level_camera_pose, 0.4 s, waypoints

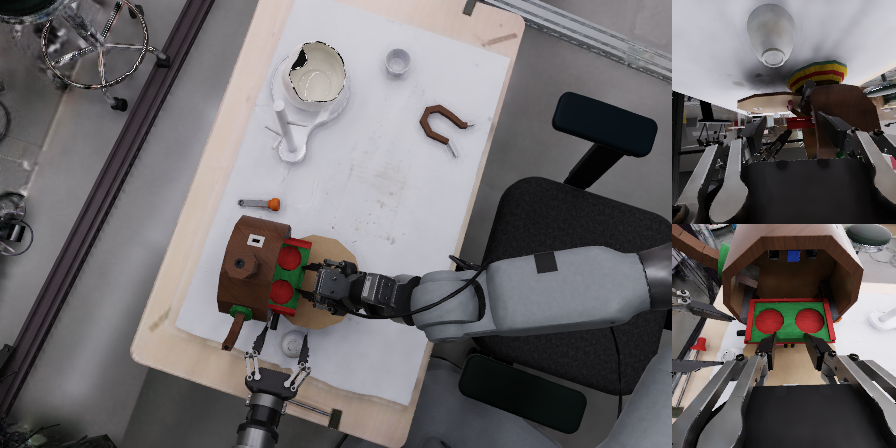R -54 911 22, -70 70 16, 23 0 97, 41. L -86 935 -74, 20 47 86, -97 -2 24, 69. Camera 1037, 1 99 13, 100 -1 0
R486728255430570516523500597041 L479734231520547586403498524069

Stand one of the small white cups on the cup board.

R486728255430570516523500597042 L478749216526559577405500532070
